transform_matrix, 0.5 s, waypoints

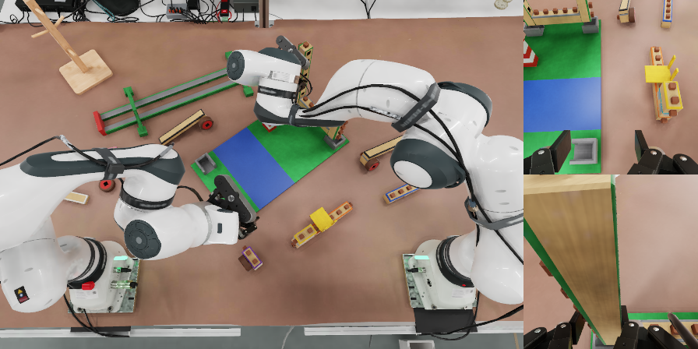R 589 -106 161, 42 -56 -72, -79 -61 1, 43. L 123 60 223, 34 -47 -82, -81 -58 0, 70. Camera -87 15 1036, 35 1 -94, -1 -100 -1
right matrix: 0.442 -0.793 0.420 0.589 -0.563 -0.609 -0.558 -0.106 0.698 0.010 -0.716 0.161; gripper: 0.043
left matrix: 0.473 -0.815 0.336 0.123 -0.667 -0.580 -0.468 0.060 0.576 -0.003 -0.818 0.223; gripper: 0.070

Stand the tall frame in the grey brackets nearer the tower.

right matrix: 0.436 -0.787 0.437 0.590 -0.560 -0.617 -0.553 -0.108 0.705 -0.004 -0.709 0.159; gripper: 0.004
left matrix: 0.468 -0.814 0.344 0.122 -0.668 -0.580 -0.466 0.060 0.579 -0.011 -0.815 0.223
